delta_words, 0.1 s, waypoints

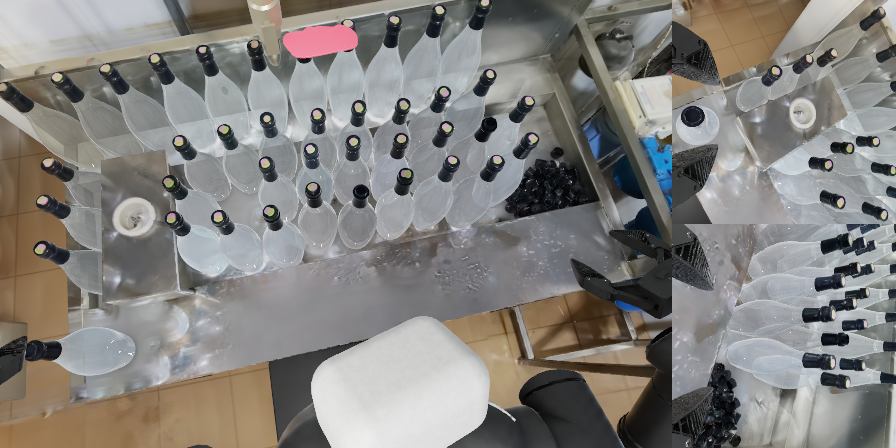R 463 745 188, -44 59 67, 84 0 54, 92. L -447 569 21, 0 87 49, 95 15 -27, 60. Camera 944, 0 96 29, 100 0 0

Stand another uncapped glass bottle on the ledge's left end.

L right 52 up 19 away 82 tipnear 1 cw 11 tipleft 7 open 1
